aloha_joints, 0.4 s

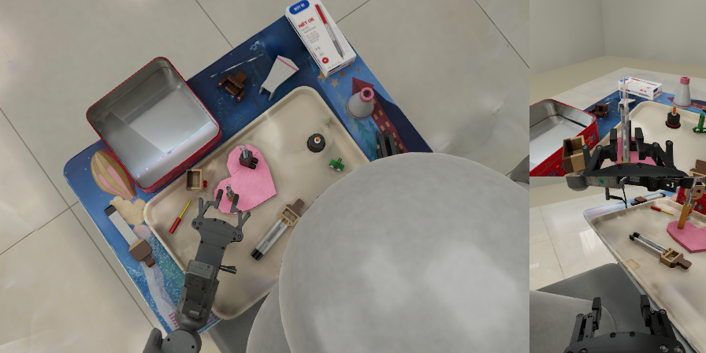R joints -10 41 -86 -58 1 -56 -22, 33 -104 45, 41 85 -34, 90 -44 0, 47. L joints 5 24 53 -49 -21 -62 -15, 259 45 108, 61 -79 0, -79 -61 -1, 21. Camera 107 74 1241, 13 -9 -99, -59 -81 0
[0.084, 0.411, 0.934, -0.849, -0.369, -1.079, -0.266, 0.30, -0.178, 0.715, -1.494, -1.011, 0.013, -0.985, -0.392, 0.67]

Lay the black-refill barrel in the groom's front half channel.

[0.078, 0.351, 0.866, -0.774, -0.360, -1.090, -0.339, 0.30, -0.178, 0.715, -1.494, -1.011, 0.013, -0.985, -0.392, 0.69]
